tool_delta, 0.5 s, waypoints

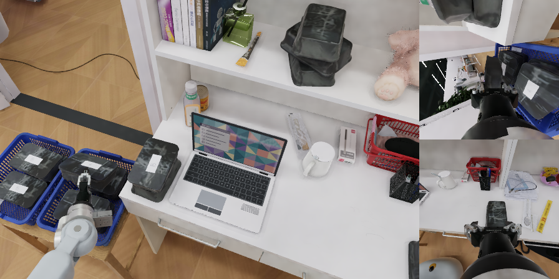R 589 898 166, 15 81 57, 97 0 -26, 102. L -421 1002 542, -22 41 88, -13 89 -44, 49. Camera 1003, 0 82 57, 100 0 0

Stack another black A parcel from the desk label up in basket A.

R489519503497496503501 L502508508500497501457
